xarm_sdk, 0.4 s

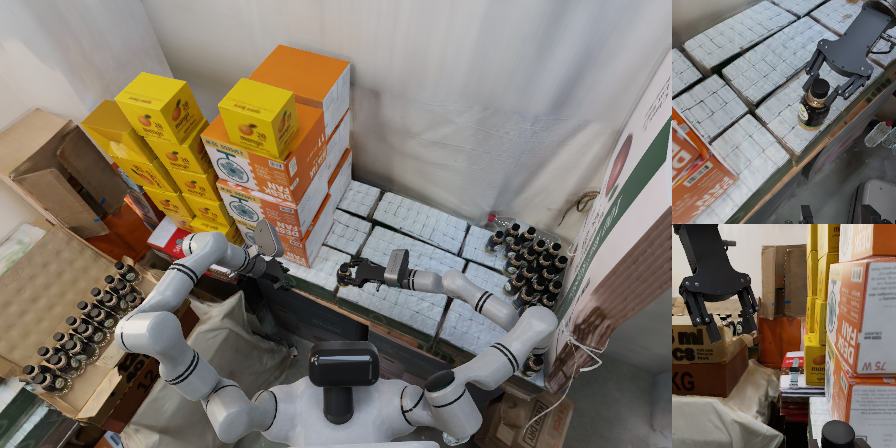R 390 -32 211, 34 86 -37, 93 -37 0, 33. L 341 134 280, 17 -43 -88, -94 -34 -1, 46. Camera -141 -12 1303, 54 1 -84, -3 -100 -2
right.set_servo_cartesian([389.6, -32.5, 210.7, 179.4, -68.5, 69.0])
right.set_gripper_position(442)
left.set_servo_cartesian([340.8, 134.4, 279.7, -179.3, -27.8, -70.1])
left.set_gripper_position(608)

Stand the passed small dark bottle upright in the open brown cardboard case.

right.set_servo_cartesian([358.0, 8.4, 212.2, 179.3, -67.8, 82.2])
right.set_gripper_position(0)
left.set_servo_cartesian([339.7, 91.0, 277.2, -179.7, -27.8, -81.9])
left.set_gripper_position(614)
